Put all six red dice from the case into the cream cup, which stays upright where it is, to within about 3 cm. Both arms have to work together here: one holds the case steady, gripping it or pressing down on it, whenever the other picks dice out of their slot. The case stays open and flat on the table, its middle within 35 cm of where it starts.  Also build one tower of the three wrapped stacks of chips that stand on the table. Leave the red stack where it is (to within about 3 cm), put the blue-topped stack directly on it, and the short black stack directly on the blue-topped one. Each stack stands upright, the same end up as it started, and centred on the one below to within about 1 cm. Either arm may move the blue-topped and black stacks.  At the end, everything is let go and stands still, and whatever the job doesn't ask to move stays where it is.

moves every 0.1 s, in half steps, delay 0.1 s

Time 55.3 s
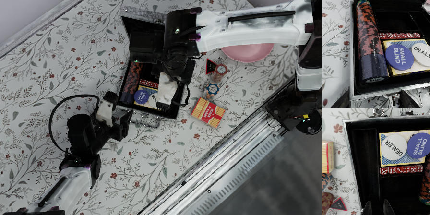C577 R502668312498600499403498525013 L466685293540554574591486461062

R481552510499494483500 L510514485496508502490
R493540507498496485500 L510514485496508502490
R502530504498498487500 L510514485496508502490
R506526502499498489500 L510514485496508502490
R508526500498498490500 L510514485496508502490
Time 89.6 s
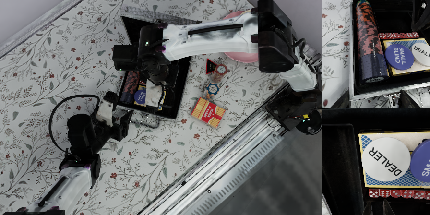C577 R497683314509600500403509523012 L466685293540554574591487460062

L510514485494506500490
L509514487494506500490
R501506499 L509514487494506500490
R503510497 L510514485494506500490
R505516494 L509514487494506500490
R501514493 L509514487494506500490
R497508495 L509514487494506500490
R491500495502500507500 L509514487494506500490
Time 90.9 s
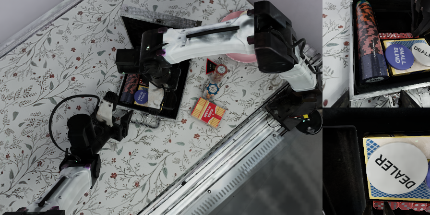C577 R499687314511599499403511524012 L466685293540554574591487460062

R496512499 L509514487494506500490
R496512499 L509514487494506500490
R497512500 L509514487494506500490
R499510499 L509514487494506500490
R499512499 L510514485494506500490
R499512499 L509514487494506500490
R499512499 L509514487494506500490
R499512499 L509514487494506500490
R499510499 L510514485494506500490
R499512499 L510514485494506500490
R499512499 L509514487494506500490
R499512499 L509512487494506500490
R499510499 L509514487494506500490
R503510500503498505507 L510514485494506500490
R506510500502496510507 L510514485494506500490
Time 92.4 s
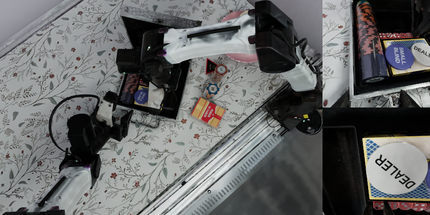C577 R499687314510600499403510524013 L466685293540554574591487460062

R508510500502496513506 L509514487494506500490
R510512498502496513500 L509514487494506500490
R514512499503498511500 L509514487494506500490
R518512498502498510500 L509514487494506500490
R520512499 L509514487494506500490
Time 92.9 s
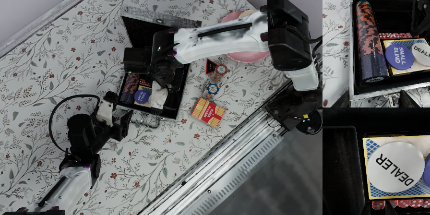C577 R498687314499600500403499524017 L466685293540554574591487460062

R523510499 L509512487494506500490
R523510499501498493500 L509514487494506500490
R523510499501498493500 L509514487494506500490
R523510499502498491500 L509514487494506500490
R523510499502498491500 L509514487494506500490
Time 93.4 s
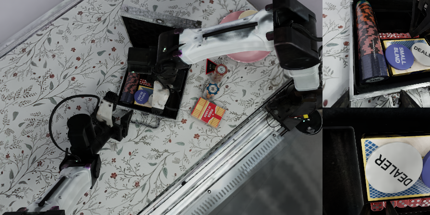C577 R498687314495600500403495523018 L466685293540554574591487460062

R523510499502498491500 L509514487494506500490
R523510499502498491500 L509514487494506500490
R523510499501498490500 L509512487494506500490
R523510499501498490500 L509514487494506500490
R523508499501498490500 L509514487494506500490
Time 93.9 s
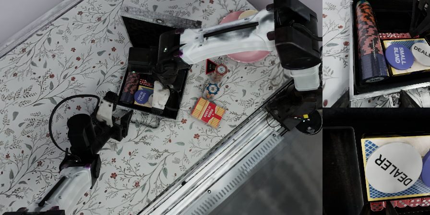C577 R498687314494600500403494523018 L466685293540554574591487460062

R523510499501498490500 L509514487494506500490
R523508499501498490500 L509514487494506500490
R528510498502498489500 L509514487494506500490
R534512498501498487500 L509512487494506500490
R537514498502498486500 L509514487494506500490
R537514498501498484500 L509514487494506500490
R537514498501498484500 L509514487494506500490
R537514498501498484500 L509512487494506500490
R537514498501498484500 L509512487494506500490
R537514498501498484500 L509514487494506500490
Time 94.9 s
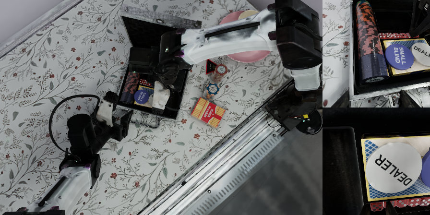C577 R498687314493600500403493523018 L466685293540554574591487460062

R537514498501498484500 L509514487494506500490
R538514496501498484500 L509512487494506500490
R538514496502498483496 L509512487494506500490
R540514498500498482500 L509514487494506500490
R540514498500498482495 L509514487494506500490
R537514498501498484500 L509514487494506500490
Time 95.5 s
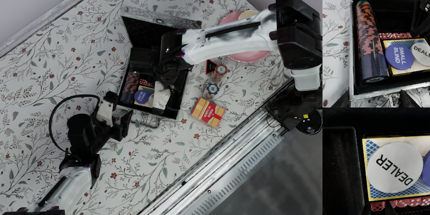C577 R498687314493600500403493523016 L466685293540554574591487460062

R537514498501498484500 L509512487494506500490
R537514498501498484500 L509514487494506500490
R534514498501498484500 L509512487494506500490
R534514498501498484500 L509512487494506500490
R535514499501498484500 L509514487494506500490
R537514498501498484500 L509514487494506500490
R535514497501498484500 L509512487494506500490
R535514499502498483500 L509512487494506500490
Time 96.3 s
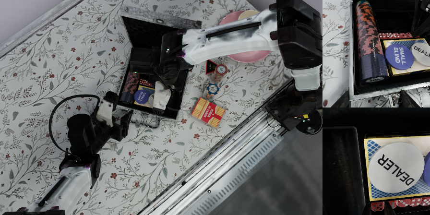C577 R498687313493600500403493523014 L466685293540554574591487460062

R534514498500498482500 L509512487494506500490
R535514499500498482500 L509512487494506500490
R534514498500498482500 L509514487494506500490
R534514498500498482500 L509514487494506500490
R534512498500498482500 L509514487494506500490
R534512498500498482500 L509514487494506500490
R534514498500498482500 L509512487494506500490
R537514498500498482500 L509512487494506500490
R534512498501498484500 L509512487494506500490
R534512498501498484500 L509514487494506500490
R534514498499498483500 L509512487494506500490
R534512498501498484500 L509510487497506500490
R534512498501498484500 L509510487497506500490
R534512498501498484500 L508510488497506500490
R534514498501498484500 L509512487494506500490
R525514499499498486506 L509512487494506500490
R517514499501498487506 L509512487494506500490
R513514501501498490505 L509512487496506502490
R507516501501498490500 L508510488497504500490
R503516503501498493500 L508510488497504500490
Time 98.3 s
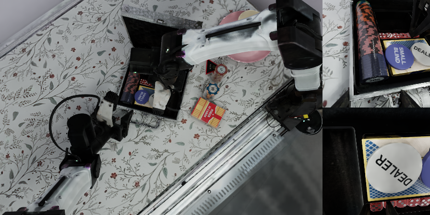C577 R498687313493600500403493523018 L467685293541554574591487460062

R497516503501498493500 L506512487496504502490
R492516503501498496500 L506512487494504500490
R492516503 L508510488496504502490
R492516503 L508510488
R492516503500498500496 L508510488
